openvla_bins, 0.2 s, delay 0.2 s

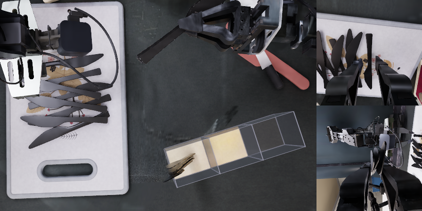R 38 -110 498, -99 -13 -1, -2 8 100, 10. L -221 -79 665, 1 7 100, -14 -99 7, 22. Camera 709, 2 -7 -100

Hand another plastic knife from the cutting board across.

128 128 128 128 128 128 0 128 128 128 128 129 128 86
